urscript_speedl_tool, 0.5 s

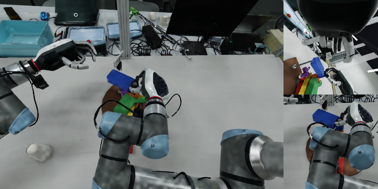R 9 589 406, -75 50 44, 51 0 86, 65, tips -29 97 197, -28 176 197, -52 159 185, -19 106 114, -62 116 85. L -187 478 435, 89 -37 -27, -31 -7 -95, 59, tips -66 -93 182, -64 -171 185, -84 -159 173, -37 -102 119, -79 -117 77. Camera 844, 4 86 50, 100 -5 0

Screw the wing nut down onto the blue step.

speedl(in_tool([0.000, -0.006, 0.002, -0.46, 0.00, 0.26]), a=5) # right
rq_move(210) # right
set_thumb([0.000, 0.000, 0.000]) # right
set_index([0.000, 0.000, 0.000]) # right
set_middle([0.000, 0.000, 0.000]) # right
set_ring([0.000, 0.000, 0.000]) # right
set_little([0.000, 0.000, 0.000]) # right
speedl(in_tool([0.000, 0.000, 0.000, 0.00, 0.00, 0.00]), a=5) # left
rq_move(108) # left
set_thumb([0.000, 0.000, 0.000]) # left
set_index([0.000, 0.000, 0.000]) # left
set_middle([0.000, 0.000, 0.000]) # left
set_ring([0.000, 0.000, 0.000]) # left
set_little([0.000, 0.000, 0.000]) # left
